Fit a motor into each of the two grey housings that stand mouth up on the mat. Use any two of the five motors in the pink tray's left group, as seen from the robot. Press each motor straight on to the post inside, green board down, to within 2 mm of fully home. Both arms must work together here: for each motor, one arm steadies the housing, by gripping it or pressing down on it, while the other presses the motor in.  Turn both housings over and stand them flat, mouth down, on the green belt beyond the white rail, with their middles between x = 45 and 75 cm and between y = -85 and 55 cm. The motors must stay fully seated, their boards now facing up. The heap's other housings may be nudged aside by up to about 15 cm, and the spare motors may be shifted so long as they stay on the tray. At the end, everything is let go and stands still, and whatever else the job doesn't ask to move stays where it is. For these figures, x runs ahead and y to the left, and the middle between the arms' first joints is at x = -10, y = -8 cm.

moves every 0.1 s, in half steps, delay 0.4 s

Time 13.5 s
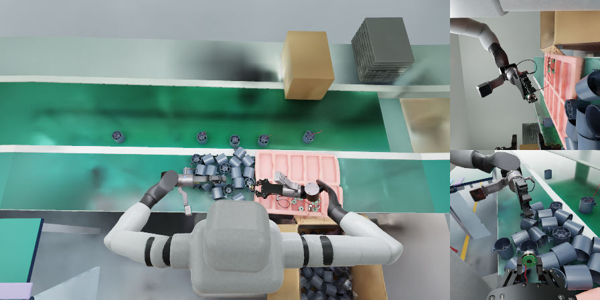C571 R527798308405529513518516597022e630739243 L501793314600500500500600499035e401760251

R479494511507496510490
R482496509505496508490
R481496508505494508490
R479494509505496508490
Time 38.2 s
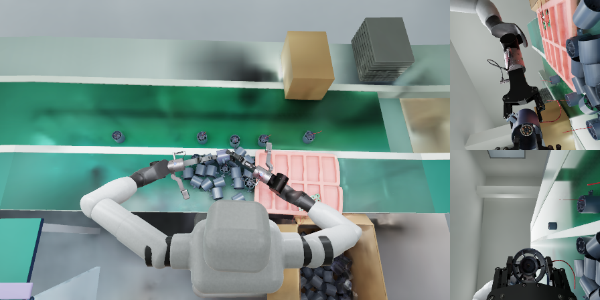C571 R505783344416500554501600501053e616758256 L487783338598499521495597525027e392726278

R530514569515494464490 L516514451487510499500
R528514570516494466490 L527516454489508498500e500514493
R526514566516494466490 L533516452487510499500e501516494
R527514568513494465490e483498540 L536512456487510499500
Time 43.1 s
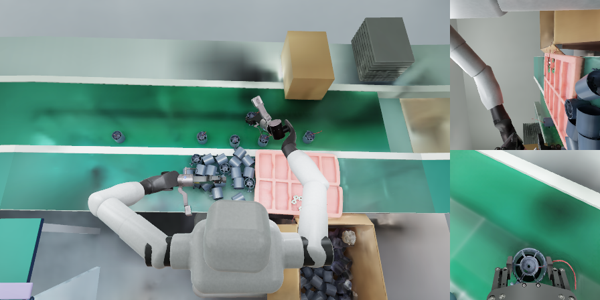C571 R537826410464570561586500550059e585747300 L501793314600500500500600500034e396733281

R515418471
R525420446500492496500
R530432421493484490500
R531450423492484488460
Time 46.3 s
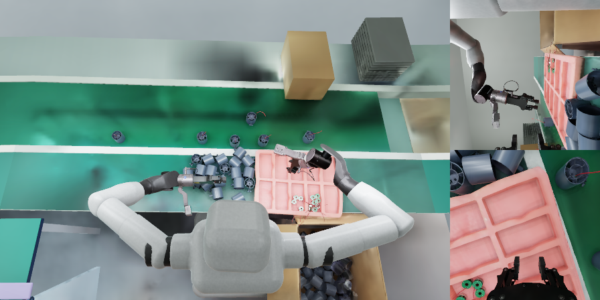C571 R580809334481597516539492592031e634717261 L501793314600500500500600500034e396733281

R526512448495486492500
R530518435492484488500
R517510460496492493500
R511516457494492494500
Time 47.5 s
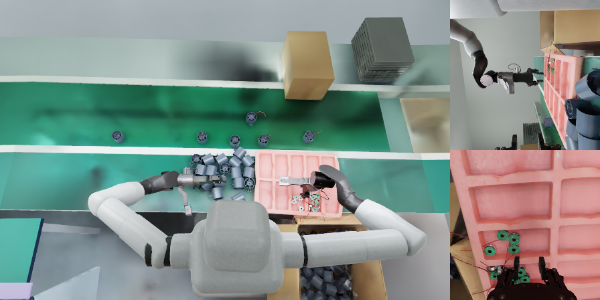C571 R594818305498600502514499599031e637712249 L501793314600500500500600500034e396733281

R501516490
R501516494
R500514496
R499510498
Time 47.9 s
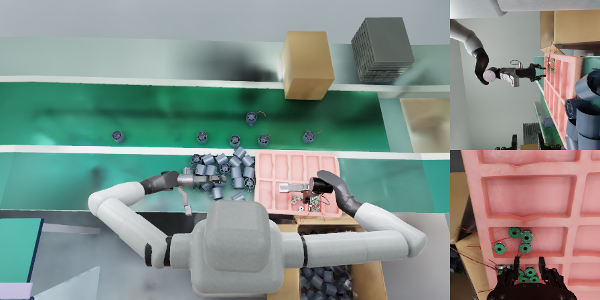C571 R595822299500600500510500599031e637712248 L501793314600500500500600500034e396733281

R499510498
R500512500
R500512500
R498506501
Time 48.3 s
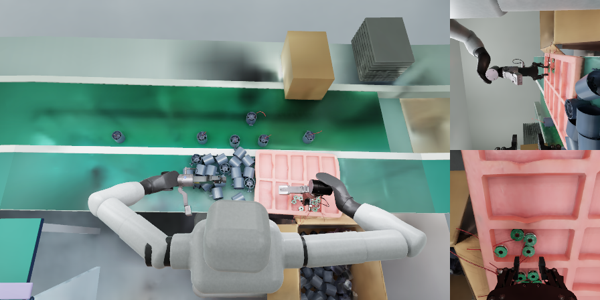C571 R596824298501600500510500600031e637712249 L501793314600500500500600500034e396733281

hold
hold
hold
hold
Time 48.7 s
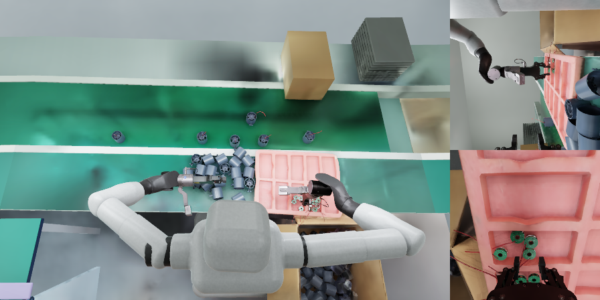C571 R596826298500600500510500600031e637713250 L501793314600500500500600500034e396733281

R500506500
R500510500
R499512498
R500512500
R500510500
R500508500
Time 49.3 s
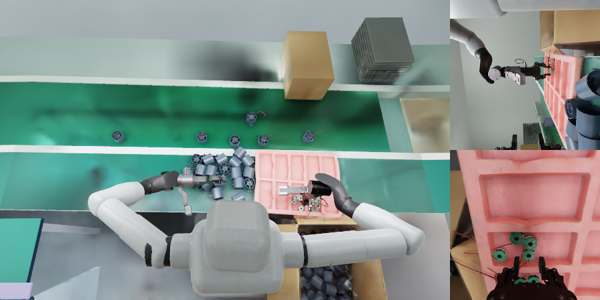C571 R596827298500600500510500599031e637713250 L501793314600500500500600500034e396733281

R499506498
R499506498
R500506500
R500506500
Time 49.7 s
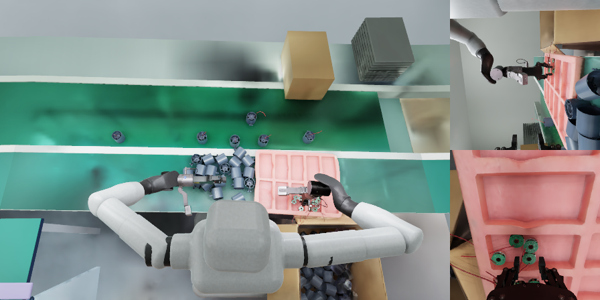C571 R595829299500600500510500599031e637714251 L501793314600500500500600500034e396733281

R500506500
R499506498
hold
hold
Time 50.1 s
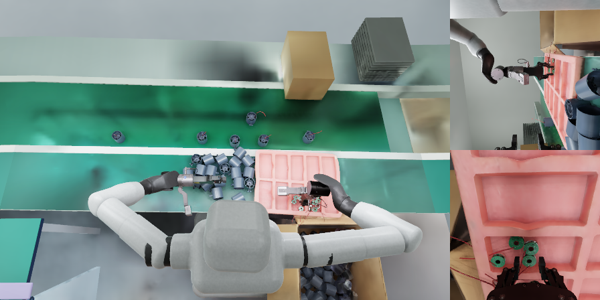C571 R596830299500600500510500599031e636715252 L501793314600500500500600500034e396733281

hold
hold
R500502500
R500504500
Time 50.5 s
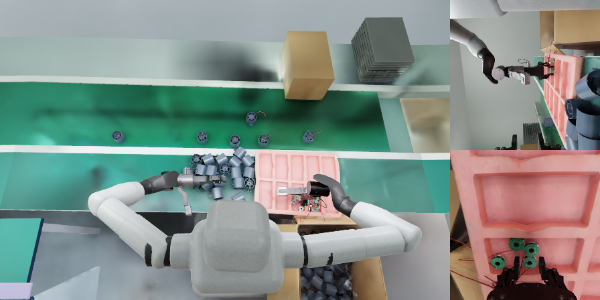C571 R595831298500600500510500600031e636715252 L501793314600500500500600500034e396733281

R500504500500500500469
R500502500500500500469
R500500500500500500478
R500500500500500500478
R500500500500500500478
R500496500
R500492500
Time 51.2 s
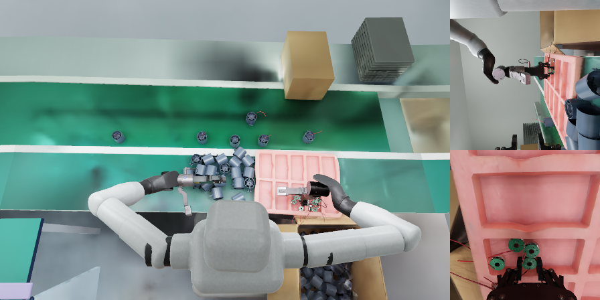C571 R595832298500600500510500599022e636715252 L501793314600500500500600500034e396733281

R500488500
R499486503
R500484504
R500480504
R500472504
R500466504
R499456506502500506490
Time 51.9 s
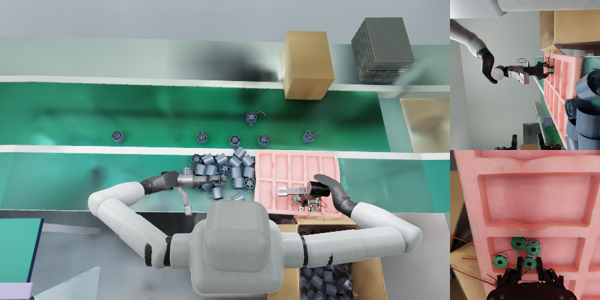C571 R595830298500600499510501599022e637714251 L501793314600500500500600500034e396733281

R497450507503500515490
R473454513505500526490
R450460515503500531490
R465476513503498519490
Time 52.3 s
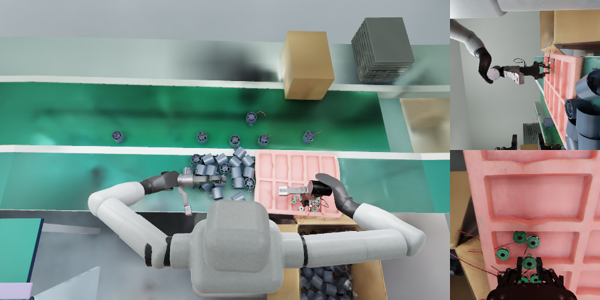C571 R595823297498600499510501600022e637711248 L501793314600500500500600500034e396733281

R465480513503498519490
R445476514502498529490
R464484514503500519490
R462484515503500519490
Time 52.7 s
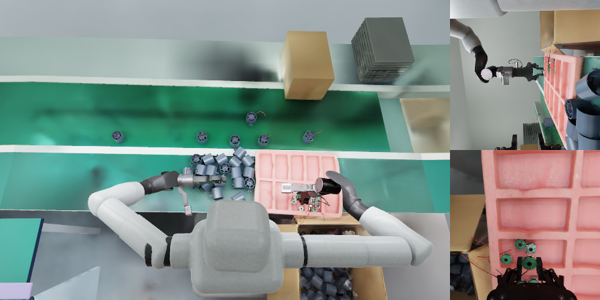C571 R588816299480598500509502600022e637708243 L501793314600500500500600500034e396733281

R440478515502498529490
R460486512501498521490
R461488513501500521490
R442482514502500529490
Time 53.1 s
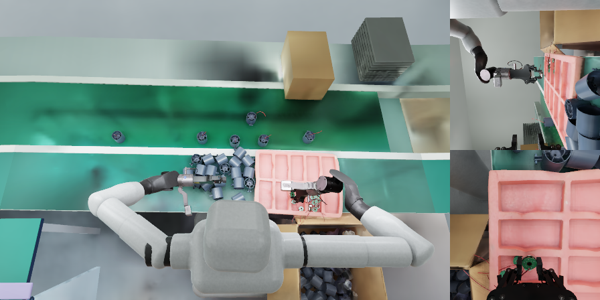C571 R578812301463593501508502600022e637708243 L501793314600500500500600500034e396733281

R459488507501498521490
R459490507500498522490
R441484512501498531490
R459492507500500519490
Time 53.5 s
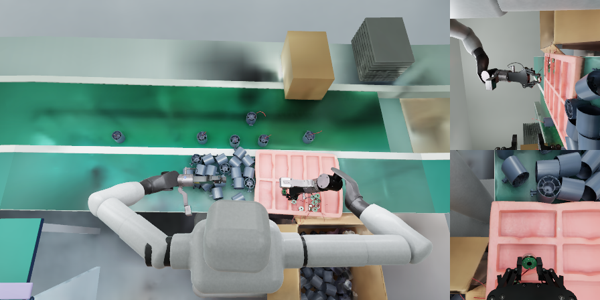C571 R566808304445583502507502600022e637710245 L501793314600500500500600500034e396733281

R459492507500500519490
R441484512502498529490
R457492507501498521490
R458494506500498522490
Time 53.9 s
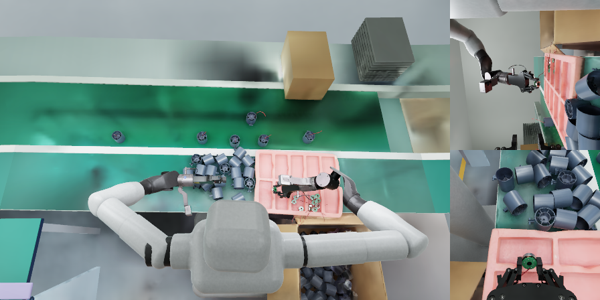C571 R557806306432573502505502600022e637712249 L501793314600500500500600500034e396733281

R441486512501498531490
R458492508501498521490
R457492507501498521490
R441486512501500531490
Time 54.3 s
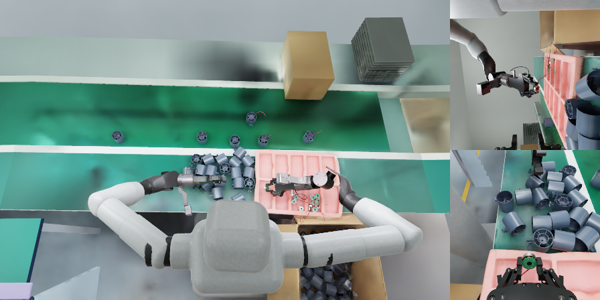C571 R547803308420560502504502600022e636716254 L501793314600500500500600500034e396733281

R456492505499498520490
R457494504499498520490e486538516
R443484511501498531490e479552523
R456492505500498522490
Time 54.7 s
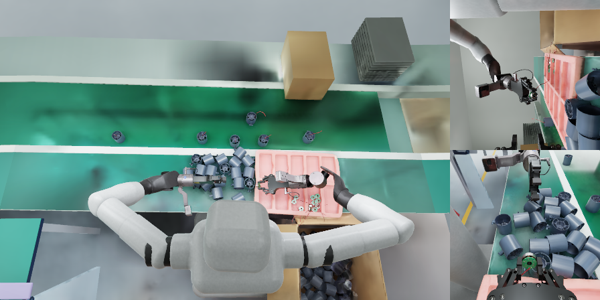C571 R535799310409542502503501600022e634721260 L501793314600500500500600500034e396733281

R460496504500498519490
R454488510502500522490
R454488506501498523490
R474494505500500512490
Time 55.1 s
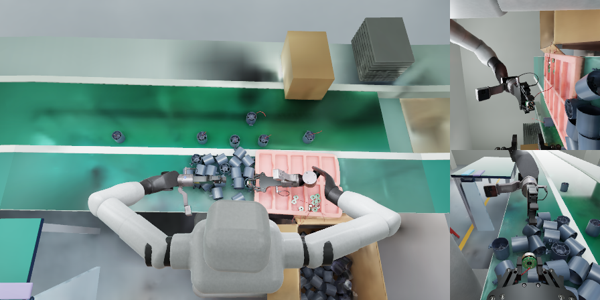C571 R526797311404528500501502600022e630730265 L501793314600500500500600500034e396733281

R480498506501500509490
R477494505500498512490
R476494504500498512490
R482494505501500509490
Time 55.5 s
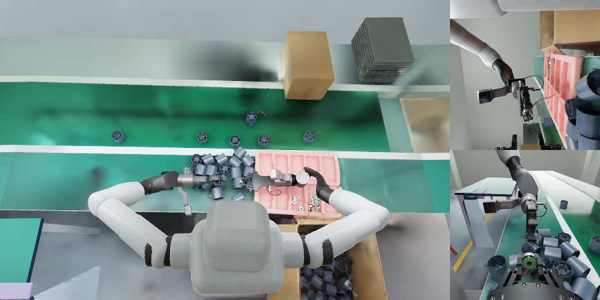C571 R518795313401514500501501600022e626736269 L501793314600500500500600500034e396733281

R485496503500500507490
R485496503500500507490
R485496503500500507490
R486496504502498506490
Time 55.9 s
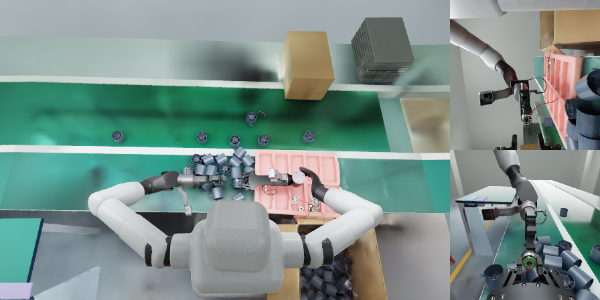C571 R514794314400506500500501600022e624740271 L501793314600500500500600500034e396733281

R491496504502498506490
R495496503
hold
hold
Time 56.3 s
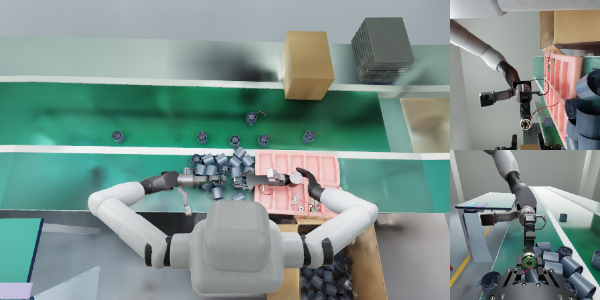C571 R511793314400502500500500600022e622742272 L501793314600500500500600500034e396733281

hold
L515498497
L527496497
L531492497
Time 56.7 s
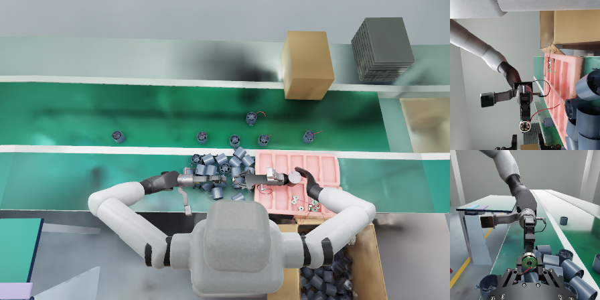C571 R511793315400500499499500600022e621743273 L501793314600500500500600500034e396733281

L527492497
L515496497
L513498499
L514498500
L519498500
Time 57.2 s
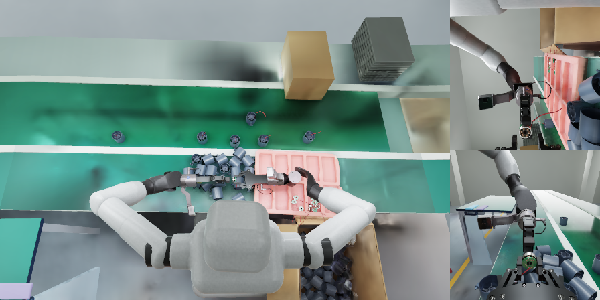C571 R511793315400500499499500600022e621743273 L505792314600500500500600500034e396733282

L519498500
L516498499
L512498500
L507498500
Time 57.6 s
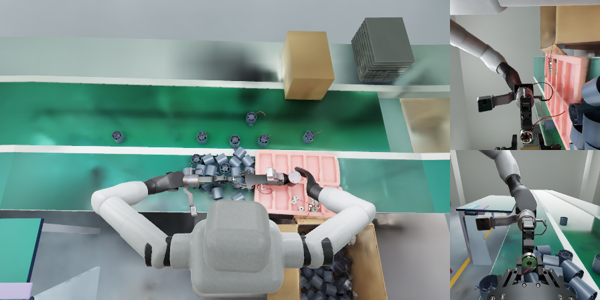C571 R511793315400500499499500600022e621743273 L508792314600500500500600500034e397734282

L504498500
L503498501499500498465
L503498501499500498465
L502498499500500500478
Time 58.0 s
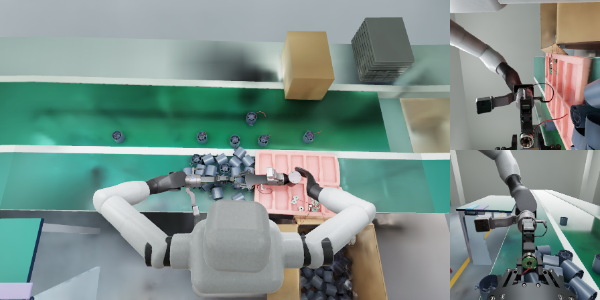C571 R511793315400500499499500600022e621743273 L510792314600500500500600500034e398735283

L502498499500500500478
L500498500500500500478
hold
hold
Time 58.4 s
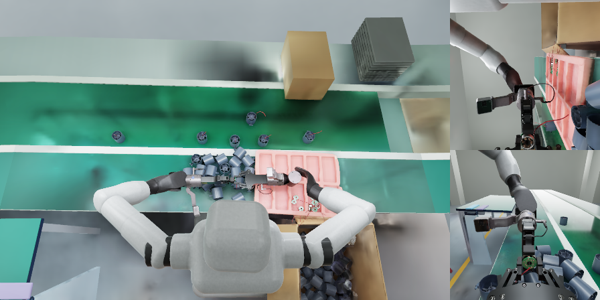C571 R511793315400500499499500600023e621743273 L510792314600500500500600500022e398735283

hold
hold
R500500500500500500514
R500500500500500500510
R500502500500500500508
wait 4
R521500499
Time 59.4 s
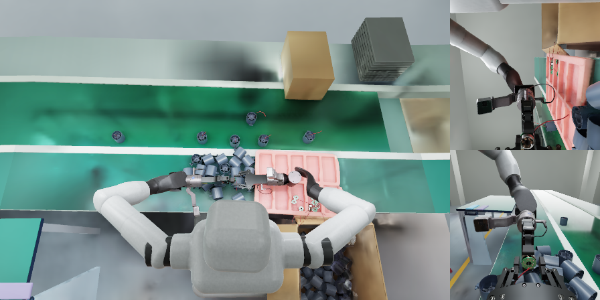C571 R511793315400500499499500600031e621743272 L510792313600500500500600500022e398734283

R540500500
R543504503501500494500 L496506493508508512490
R534506502501498490500 L493510485517516522490
R529506500501496490483 L489508483521520525490
R528506499502494492483 L488510482518520524490
R518512491502494492488 L489510483519520526490
R510518486501496490500 L488510482519520526490
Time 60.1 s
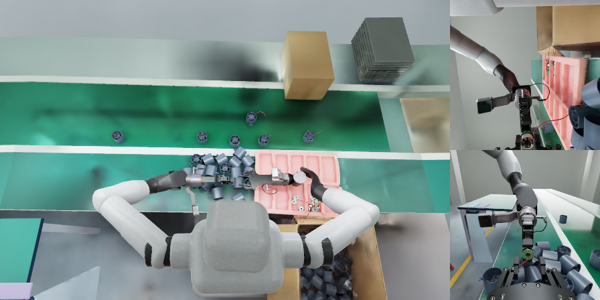C571 R518794315400503498498500600031e623741271 L510793312600508495492600506022e397732284

R498518482501496490500 L489508483521520525490
R490514480502494492500 L490508480521520525490
R487514480500494493500 L490508480518520524490
R487514480500496493500 L488508482518520524490
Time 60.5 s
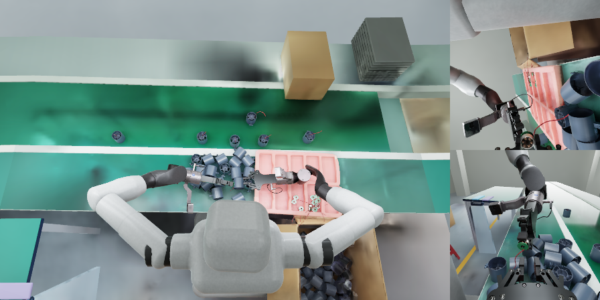C571 R522796313401509495495499600015e625738270 L507796309594528483476594522022e396726285

R484514479502494492500 L489510483521520525490
R486514478502494492500 L491508479521520525490
R485512481502494492500 L491508479519520526490
R484514479500494493500 L491508479519522526490
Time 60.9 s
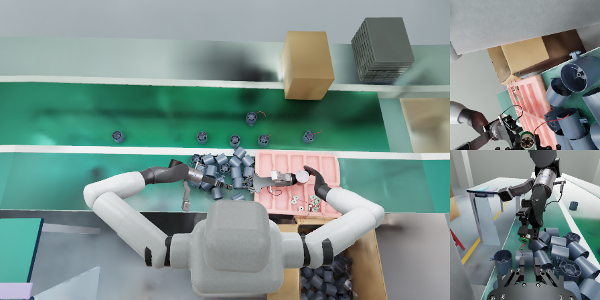C571 R520800309402515492491499600015e625738270 L505798306584548475463584539022e396720286

R484514479500494493500 L491508479519522526490
R486514478502494492500 L491510479518522524490e510492512
R485514481502496492500 L491510479520522523490e511494514
R484514479500496493500 L494508480520520523490
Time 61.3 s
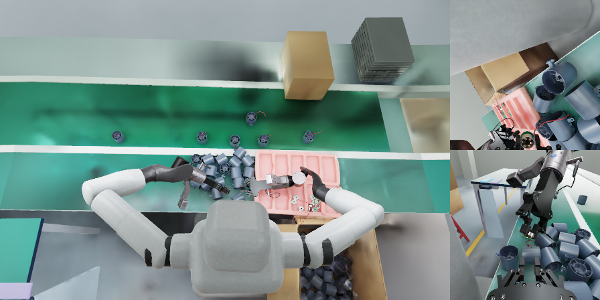C571 R517803305403521488487498599015e625738271 L502800302569567473455569556022e397716288

R486514478500494493500 L493506478521520525490
R486514478502494492500 L493506478519522526490
R485514481502494492500 L492508477518522524490
R483514480500494493500 L491510479518522524490
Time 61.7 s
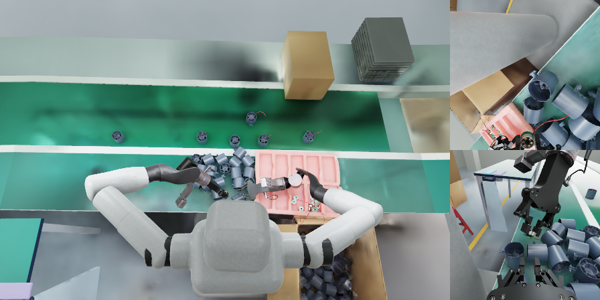C571 R514806301405527485484499599015e624738272 L500803299552582475453551572022e400714292

R480514484502494492500e494512502 L490510478519522526490
R480514484502494492500e492514503 L490510478519522526490
R481512489500496493500 L490508478515520524490
R483512492501496494500 L492508484513518520490e555472533
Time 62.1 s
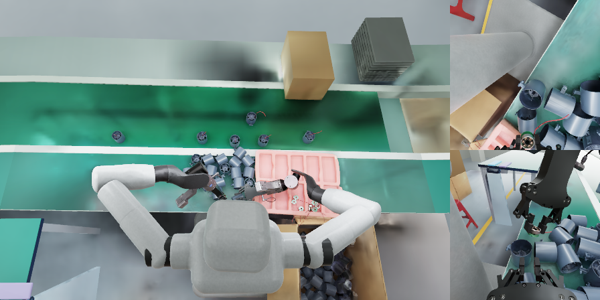C571 R512810297408533481480499598015e623739272 L497805296532593482456532584022e406710298

R485508495500496496500 L494506487513514516490e551472527
R492506498 L496504493508508509490
R492506498501498497500 L495504492505508508490
R491508497502498496500 L493506490508510512490
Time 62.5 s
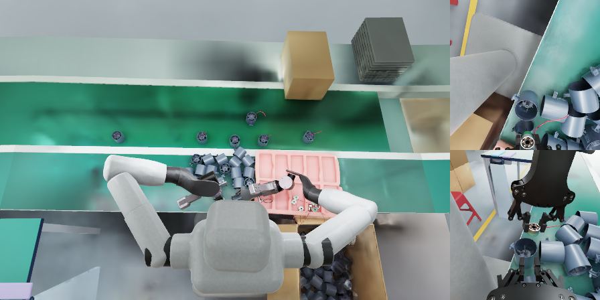C571 R508813295410538479477499597015e622741273 L496806293514599490464514592022e415707304

R488508496501498494500 L494506487509512513490
R490508495 L495506489509510513490
R493504497 L497504492504506507490
L500504496
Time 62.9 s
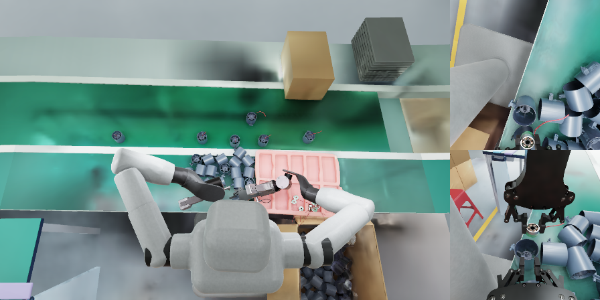C571 R506815295412541477475500597015e620742275 L494807292506600496469505595022e423704308

hold
Le506492501
Le506492501
hold
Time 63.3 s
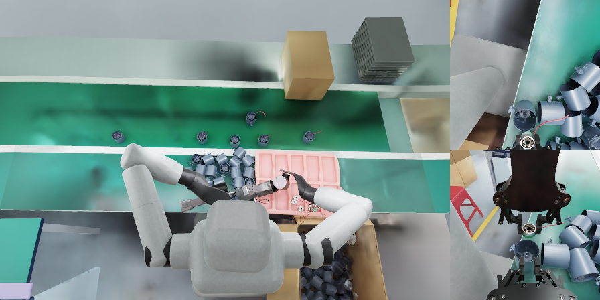C571 R505815294412542477475500597015e619743276 L494808291500600500473500596022e429702310

hold
hold
R490508495 L503526498
R481514493 L507546496
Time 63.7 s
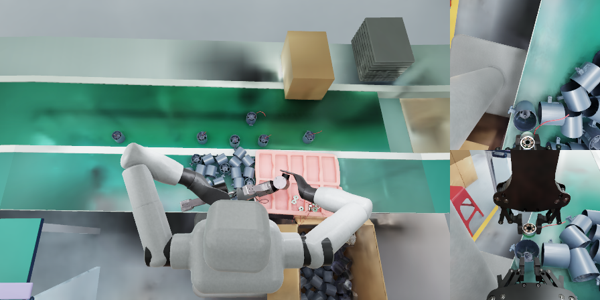C571 R505815294412542477475500597015e619743276 L494808290500600499473501596022e429702310

R485510491 L503538493
R488510493 L501532494
R490510495 L501534497
R490510495 L498532494
R493506497 L500520496
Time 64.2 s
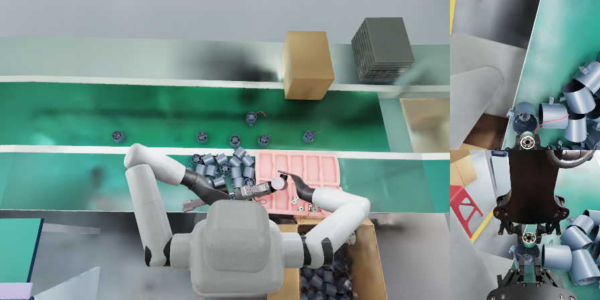C571 R502817293412542477475500597015e618745276 L495814290500600500474500596022e431707311

R493508497 L501516497
R493510497 L500516500e494524499
R495508496 L499516498e493524497
R496508498 L502510499
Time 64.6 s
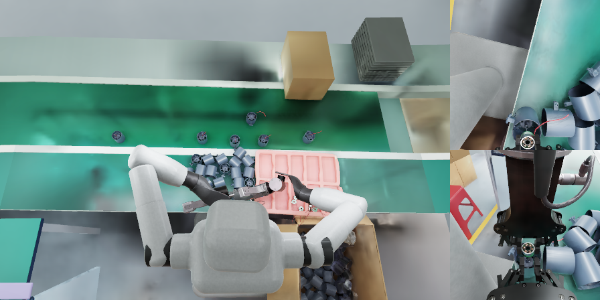C571 R500819293412542477475500597015e616746277 L495819290500600500474500596022e432711312

R496508498 L501508502
R498506497 L501506502
R499504498
R500504500 L500504500
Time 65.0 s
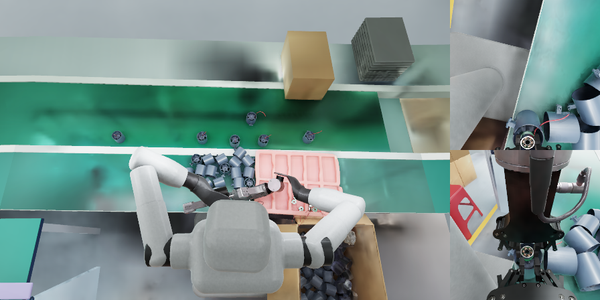C571 R499821292412542477475500597015e615747277 L495822290500600499474501596022e432714311

R500506500 L500506500
R502506499 L500506500e493516497
R501506497 L500506500e493516497
R501506497 L500504500
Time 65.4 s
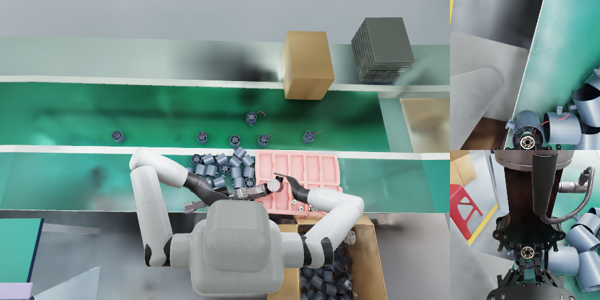C571 R499822292412542477475500597015e615748277 L495823290500600500474500596022e431715311

R502506499
R503506498
R503506498
R503506498
